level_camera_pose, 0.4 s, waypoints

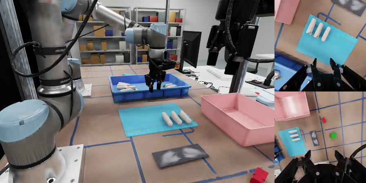R 204 98 384, -7 100 0, 1 0 -100, 87. L 97 309 791, 0 100 1, -76 1 -65, 52. Camera 448, 0 37 93, 100 -1 0
R551525346493600500501500400087 L524577448500600501424501435052

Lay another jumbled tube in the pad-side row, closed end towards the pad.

L501578479498600507477506403052
